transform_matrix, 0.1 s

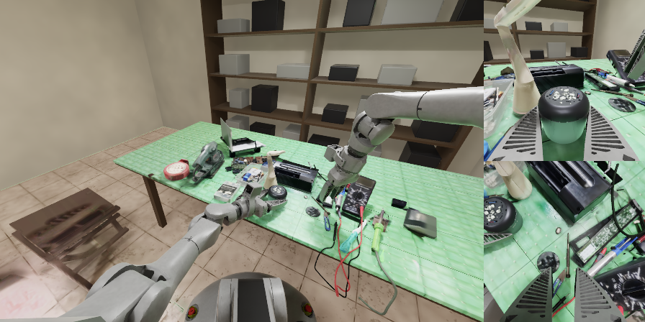R 359 -318 81, 22 8 -97, 32 -95 0, 42. L 427 -128 31, 62 -73 -28, -76 -65 0, 87. Base. Camera -234 27 609, 86 -1 -51, -2 -100 -1
right matrix: 0.922 0.319 0.221 0.359 0.310 -0.948 0.077 -0.318 0.234 -0.002 -0.972 0.081; gripper: 0.042
left matrix: 0.185 -0.762 0.620 0.427 -0.215 -0.647 -0.731 -0.128 0.959 0.002 -0.284 0.031; gripper: 0.087
base: 0.000 0.000 0.000

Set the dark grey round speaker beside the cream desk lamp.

right matrix: 0.923 0.312 0.227 0.363 0.303 -0.950 0.073 -0.320 0.238 0.001 -0.971 0.082; gripper: 0.030
left matrix: 0.183 -0.762 0.621 0.427 -0.214 -0.647 -0.732 -0.129 0.960 0.002 -0.281 0.031; gripper: 0.081
